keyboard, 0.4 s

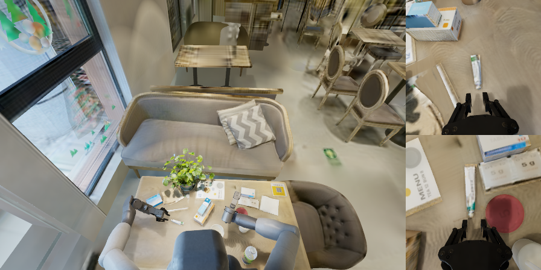R 197 1316 517, 21 86 46, 90 1 -43, 27. L -246 1310 463, 69 72 -7, -31 21 -93, 23. Camera 1356, 0 73 69, 100 0 0

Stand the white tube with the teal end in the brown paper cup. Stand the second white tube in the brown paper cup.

R> f22 w16 e1 x1 L> d17 f20 s5 q1
